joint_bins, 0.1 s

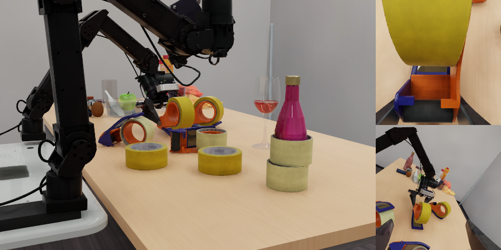R joints 5 84 54 34 -78 -28, 337 -109 300, 14 99 1, 86 -12 49, 87. L joints 10 123 88 -55 47 93, 416 252 42, 11 -72 -69, -99 -15 -1, 60. Camera -103 -1048 288, 41 89 -18, 91 -42 0

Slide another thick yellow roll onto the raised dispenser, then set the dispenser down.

128 128 128 128 128 128 254 128 129 127 130 128 128 54
